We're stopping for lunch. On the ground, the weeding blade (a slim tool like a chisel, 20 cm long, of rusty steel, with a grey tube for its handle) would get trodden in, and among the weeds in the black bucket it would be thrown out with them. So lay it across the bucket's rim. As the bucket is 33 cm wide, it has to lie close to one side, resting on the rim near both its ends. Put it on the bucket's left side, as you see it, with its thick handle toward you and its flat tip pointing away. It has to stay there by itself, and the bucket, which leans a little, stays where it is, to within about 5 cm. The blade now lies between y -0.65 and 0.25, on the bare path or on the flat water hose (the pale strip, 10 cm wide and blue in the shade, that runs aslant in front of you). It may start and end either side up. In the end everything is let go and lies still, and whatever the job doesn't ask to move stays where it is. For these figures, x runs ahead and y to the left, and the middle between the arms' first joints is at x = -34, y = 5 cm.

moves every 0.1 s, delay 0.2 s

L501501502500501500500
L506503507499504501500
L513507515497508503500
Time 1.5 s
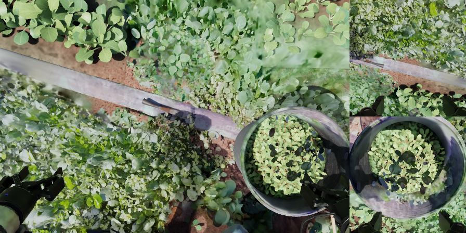C585 R589676229502587549400500504088 L405676232501588547400500502087

L521512525495514505500
L530518535494520506500
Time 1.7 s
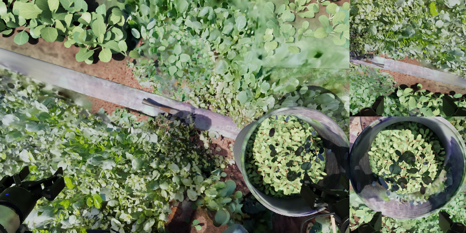C585 R589676229502587549400500504088 L406677233501588547400500504087

L540525545492526507500
L549533553491531508500
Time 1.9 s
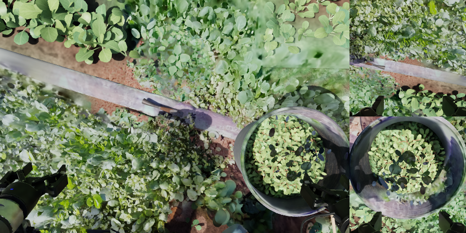C585 R589676229502587549400500504088 L408679236502589545401497510087

L557542560490536509500
L564551565489540509500
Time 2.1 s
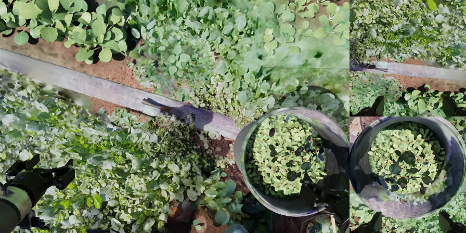C585 R589676229502587549400500504088 L413682242504591541402495521087

L570561568489544509500
L574572569488547508500
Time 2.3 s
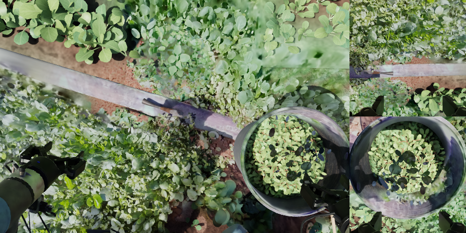C585 R589676229502587549400500504088 L420687249507593536407493536087

L578582568488550507500
L560566552491539504500
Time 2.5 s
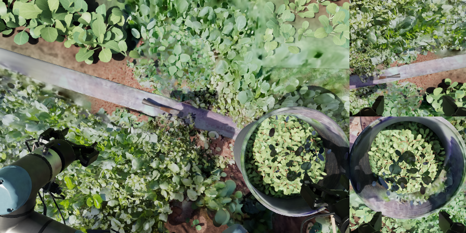C585 R589676229502587549400500504088 L429695258509595530416491553087

L561573549491540503500
L563581546491541502500
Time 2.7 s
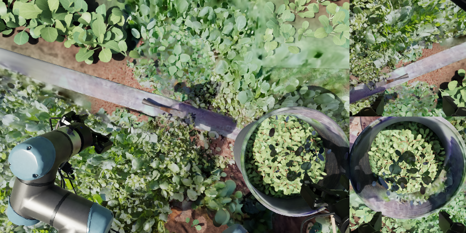C585 R589676229502587549400500504088 L438704266512597523428492569087

L568595546491545501500
L554577535493536501500
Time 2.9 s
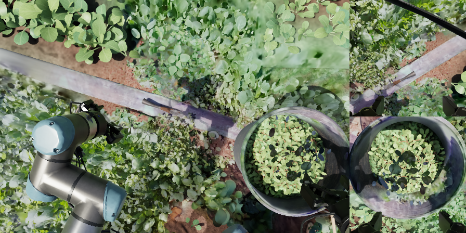C585 R589676229502587549400500504088 L444712271514598517440494580087

L555585532493537500500
L555591528493537498500
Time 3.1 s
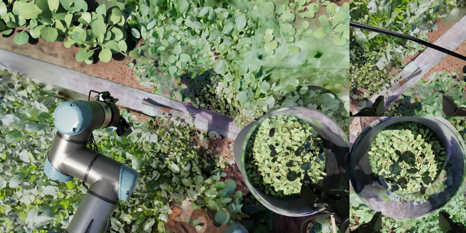C585 R589676229502587549400500504088 L454726278516598509459498591087

L557601526492540497500
L558608522492541496500
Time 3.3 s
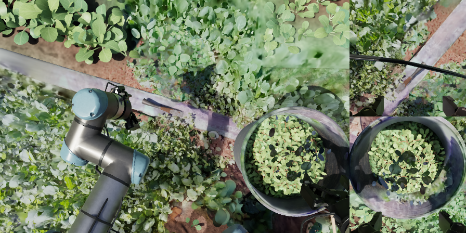C585 R589676229502587549400500504088 L459733280517598506469500595087

L555608517493540495500
L549604511494537495500
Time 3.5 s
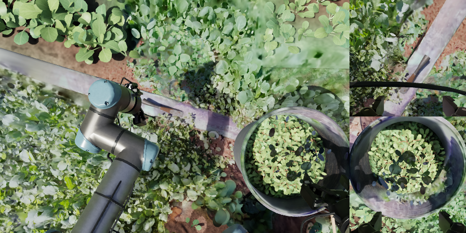C585 R589676229502587549400500504088 L467749284519598497490505599087

L543595506494533495500
L535583503495528495500
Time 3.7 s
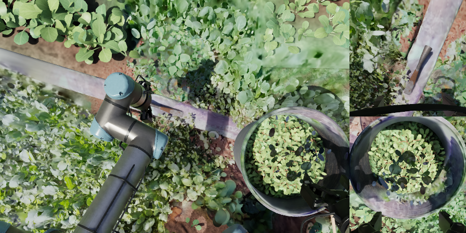C585 R589676229502587549400500504088 L472759286520598493503507600087

L528567501496522495500
L520549500497516496500
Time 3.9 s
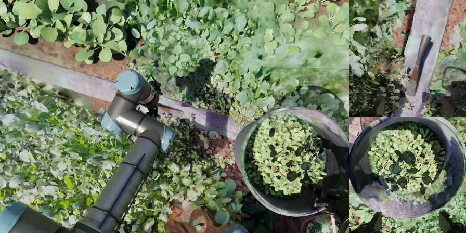C585 R589676229502587549400500504088 L477770286521597488516509598087

L513531499498510498500
L507518500499506499500
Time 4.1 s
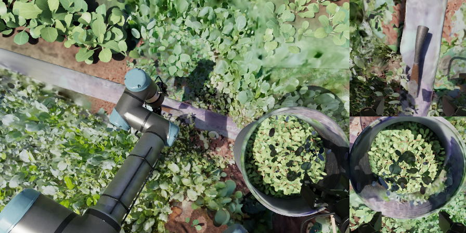C585 R589676229502587549400500504088 L480778286522596484525510596087

L504509500500503499500
L502504500
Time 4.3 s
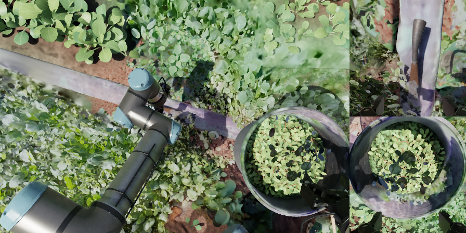C585 R589676229502587549400500504088 L482781286522596482529511595087

L502502500
hold
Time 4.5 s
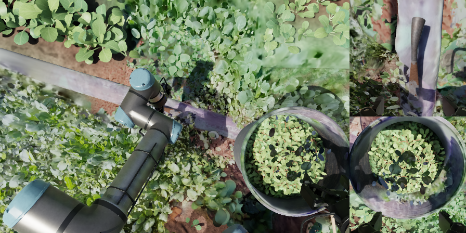C585 R589676229502587549400500504088 L482782286522596482530511595087

hold
hold
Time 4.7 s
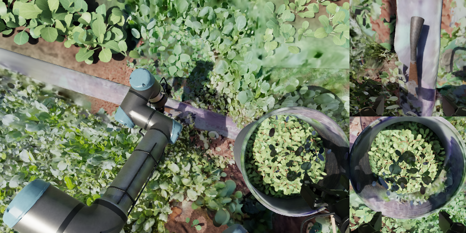C585 R589676229502587549400500504088 L482782286522596483530510595087

hold
hold
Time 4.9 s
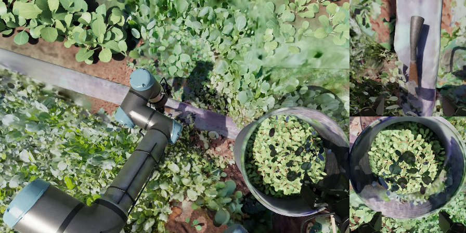C585 R589676229502587549400500504088 L482782286522596482530510595087

hold
L495502502501500503460
L490504503502500505460
L485507505503500507460
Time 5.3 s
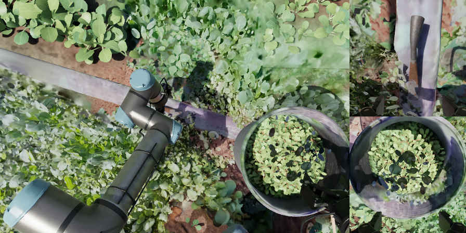C585 R589676229502587549400500504088 L482782286522596483530510595087

L482508505503500508490
L481510506504500509461
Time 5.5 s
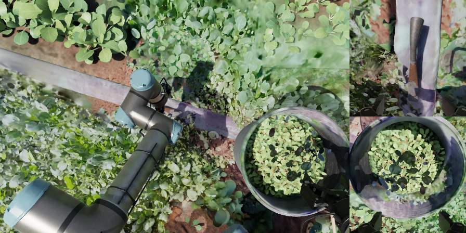C585 R589676229502587549400500504088 L481783287520597483530510595071

L481511506504501509476
L482512506504501509485
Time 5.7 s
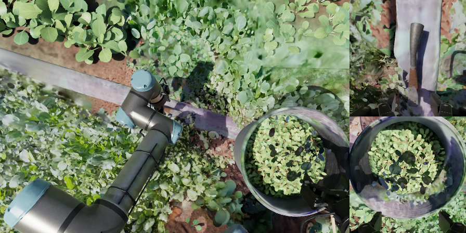C585 R589676229502587549400500504088 L479784287516597485530510595047

L482513505504501509485
L483514505504500509500
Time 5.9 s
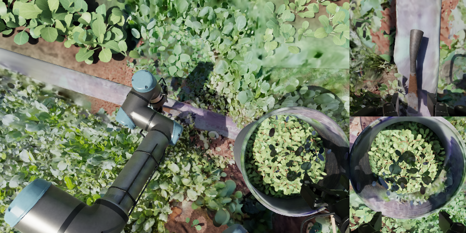C585 R589676229502587549400500504088 L477785288513598486530509595034

L484515504504500509500
L485516504504500509500
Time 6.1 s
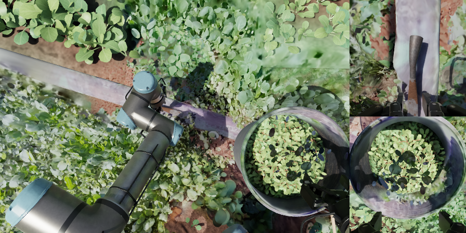C585 R589676229502587549400500504088 L474787288509599488530509595032

L486517504504500509500
L489518503504501509500
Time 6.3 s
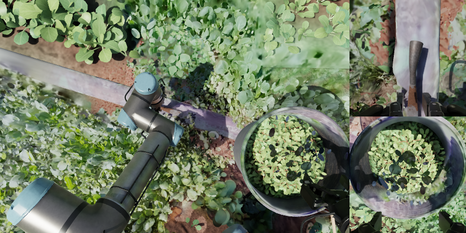C585 R589676229502587549400500504088 L473789289505599489529509595032

L491519502504501509500
L493520501504501508500
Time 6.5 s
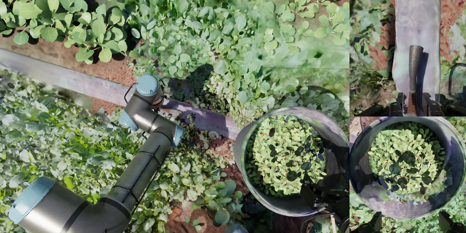C585 R589676229502587549400500504088 L471791289501600491529508595032

L495521500503500506500
L497516500502500504500
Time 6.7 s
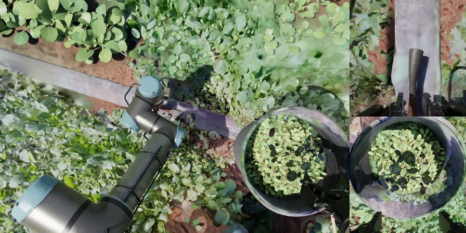C585 R589676229502587549400500504088 L470793289498600493530508595032

L498515500
L498513500
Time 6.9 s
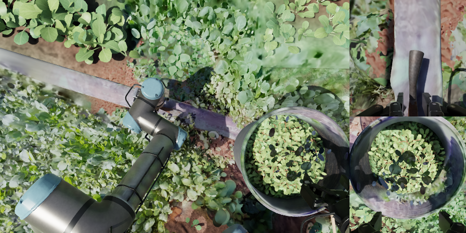C585 R589676229502587549400500504088 L469796289495600494530507595032

L499511500500500501493
L499510500500500500493
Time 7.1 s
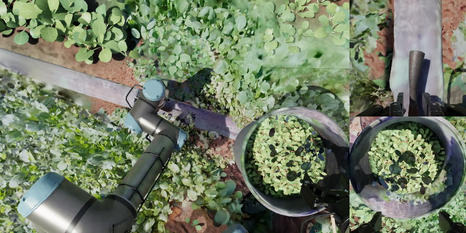C585 R589676229502587549400500504088 L469797289494600494530507595032

L499507500500500500468
L499505500500500500468
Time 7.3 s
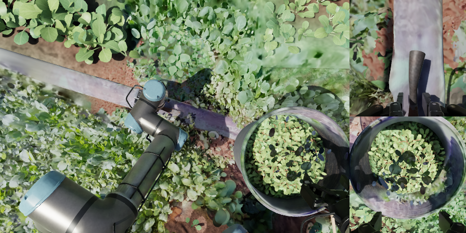C585 R589676229502587549400500504088 L469799289494600494530507595032

L499503500500500500474
L499502500500500500475
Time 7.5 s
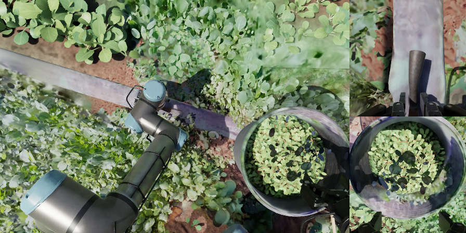C585 R589676229502587549400500504088 L469800289494600494530507595025

L499501500500500500487
L499501500500500500487
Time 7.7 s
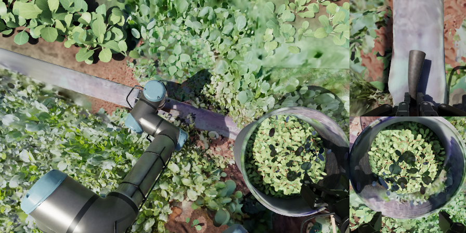C585 R589676229502587549400500504088 L469800289494600494530507595013

L499495500500500500487
L499489500
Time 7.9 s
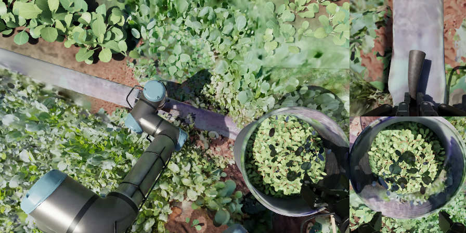C585 R589676229502587549400500504088 L469800289494600494530507595013

L499483500
L499478500
L500474501
L500473502
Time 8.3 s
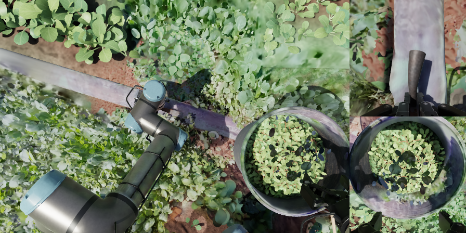C585 R589676229502587549400500504088 L469798289494600494530508595013

L501479502
L500484502
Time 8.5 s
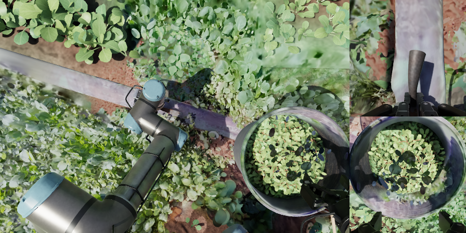C585 R589676229502587549400500504088 L469795289494600494530508595013

L500490502
L500493502
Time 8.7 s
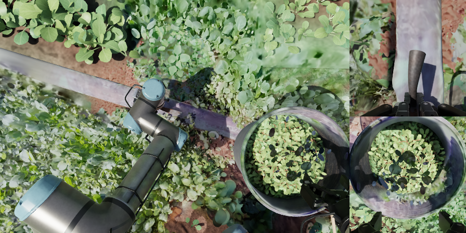C585 R589676229502587549400500504088 L469793289494600494530508595013

L500495502
L500496502
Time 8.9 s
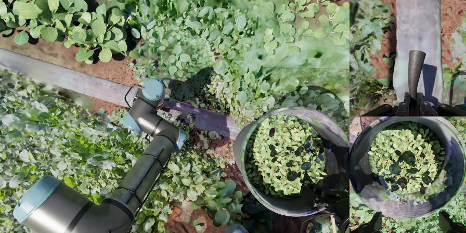C585 R589676229502587549400500504088 L469792289494600494530508595013

L500496502
L500497501
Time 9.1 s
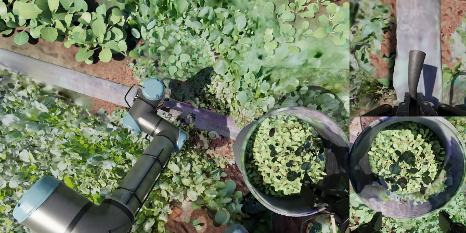C585 R589676229502587549400500504088 L469792289494600494530508595013

hold
hold
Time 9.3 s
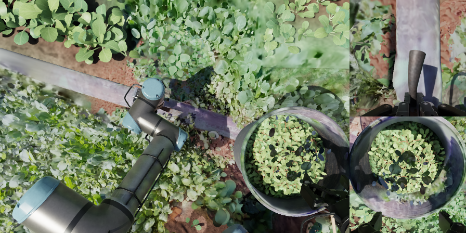C585 R589676229502587549400500504088 L469792289494600494530507595013

hold
hold
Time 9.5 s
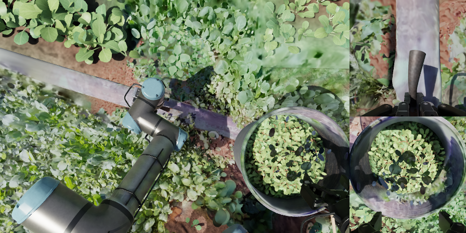C585 R589676229502587549400500504088 L469791289494600494530507595013

hold
L501500500500499500490
L504497499500497500490
L509492499501495501490
L515486499501492501490
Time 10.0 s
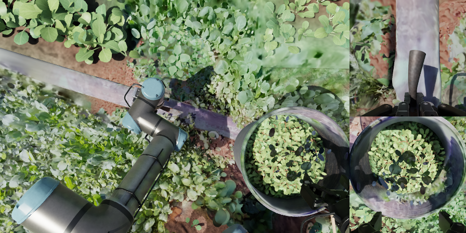C585 R589676229502587549400500504088 L469791289494600494529507595013

L523478499502489501490
L529472498502485500490
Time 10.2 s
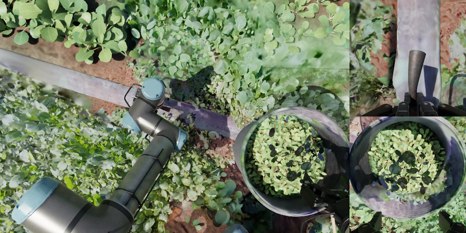C585 R589676229502587549400500504088 L470790289494600494527507596013

L535465496502482500490
L540459494502479500490
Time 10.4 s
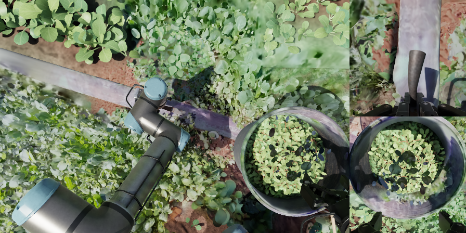C585 R589676229502587549400500504088 L473788289494600495522506597013

L544453492502476500490
L548448489503474500490
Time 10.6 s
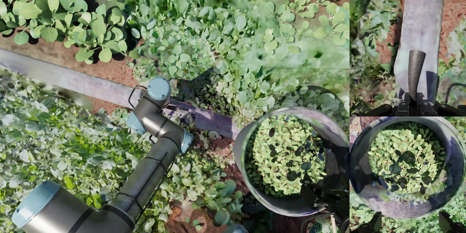C585 R589676229502587549400500504088 L477783289494600495514505599013

L551443487503472500490
L553438483503470500490
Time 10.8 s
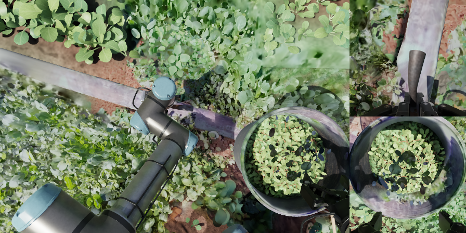C585 R589676229502587549400500504088 L482778288495600496504505600013

L554434480503468500490
L555431476503467500490
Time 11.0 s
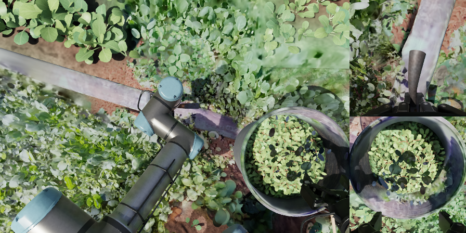C585 R589676229502587549400500504088 L488771286495600496492503600013

L555429473503466499490
L554427469503465499490
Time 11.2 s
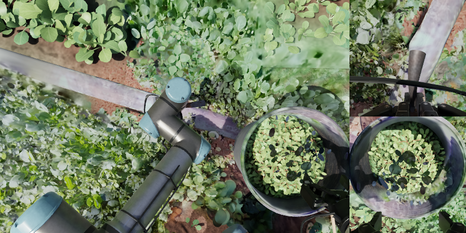C585 R589676229502587549400500504088 L495763284495600497478502598013

L552426466503465499490
L549426463502465499490
